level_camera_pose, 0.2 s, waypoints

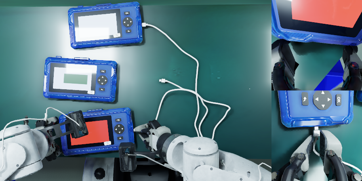R -19 850 -97, -55 81 19, -7 -27 96, 11. L -274 860 -118, 0 100 -1, 33 -1 -95, 81. Camera 874, -4 100 2, 100 4 0
R495713226445581519493473596011 L431715220500600499533499405081

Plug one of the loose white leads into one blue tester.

R494712225444581519493473596000 L431715220500600499532499405080
